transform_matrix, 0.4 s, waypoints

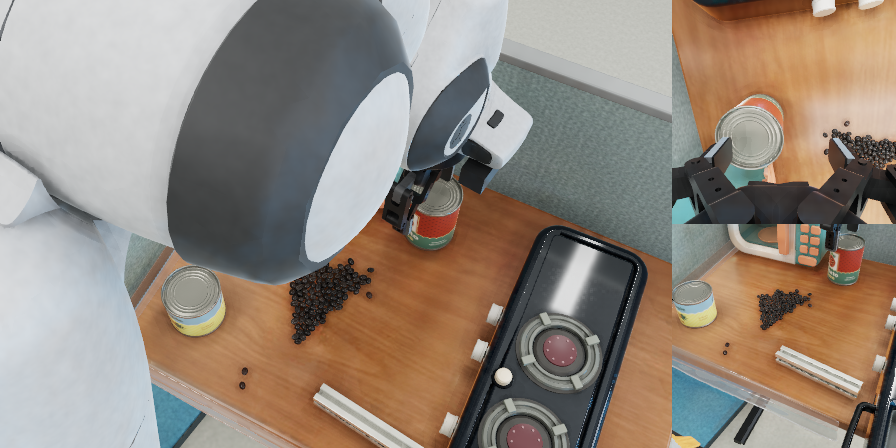R 496 -13 104, 0 0 -100, -99 10 0, 85. Camera 10 -169 851, 46 26 -85, 49 -87 0
matrix: -0.103 -0.995 0.000 0.496 -0.995 0.103 0.003 -0.013 -0.003 0.000 -1.000 0.104; gripper: 0.085

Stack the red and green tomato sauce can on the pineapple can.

matrix: -0.103 -0.995 -0.002 0.525 -0.995 0.103 0.003 -0.018 -0.003 0.002 -1.000 0.100
